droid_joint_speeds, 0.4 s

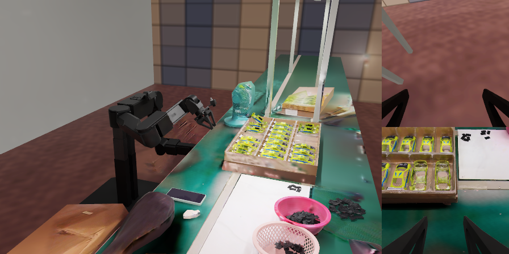R joints -91 36 70 -102 -57 -59 89, 662 -191 222, 70 0 -71, 0 -100 0, 48. L joints 6 -8 -1 86 1 1 -35, 610 263 -228, 84 8 -53, 1 -99 -12, 99. Torso joints 200. Base. Camera 1133 -1769 815, -33 88 -34, 94 35 0

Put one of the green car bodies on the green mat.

[0.00, 0.00, 0.00, 0.00, 0.00, 0.00, 0.00, 0.51, 0.00, 0.00, 0.00, 0.00, 0.00, 0.00, 0.00, 0.01, 0.000, 0.047, 0.016, 0.000]
